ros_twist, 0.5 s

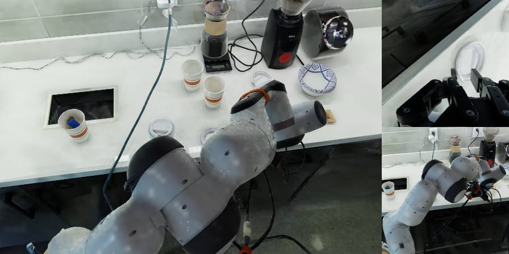R 604 -106 57, -6 60 -80, -9 79 60, 26. Camera 60 -225 972, 48 25 -84, 47 -88 0

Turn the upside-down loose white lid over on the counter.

twist: {linear: {x: 0.000, y: 0.002, z: -0.002}, angular: {x: 0.00, y: 0.00, z: 0.00}}
gripper: {position: 0.026}
